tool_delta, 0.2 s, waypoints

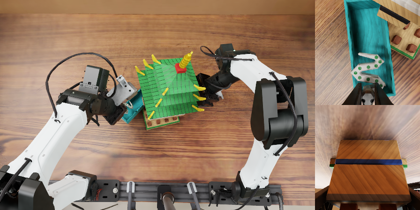R 113 775 328, -67 73 -16, 24 0 -97, 63. L -128 729 271, 33 91 26, 67 -3 -74, 13. Camera 837, -1 93 36, 100 1 0

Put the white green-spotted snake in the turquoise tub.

R508506506498502502460 L497505501499501493487
